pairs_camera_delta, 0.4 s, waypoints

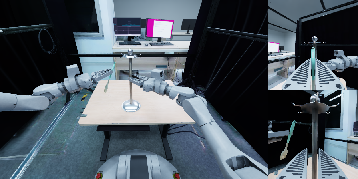R -16 -80 703, -79 -34 52, 62 -42 67, 34. L -143 -107 636, 87 -38 31, 47 49 -73, 11. Base. Camera 568, 0 -84 -54

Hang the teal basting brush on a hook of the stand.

R: position x=-5 y=-1 z=+4 rotation rx=-0.1 ry=+0.1 rz=-0.1 grip=+1 | L: position x=+3 y=-2 z=-1 rotation rx=+0.0 ry=+0.4 rz=+0.0 grip=-11 | base forward=+0 left=+0 turn_left=+0.0
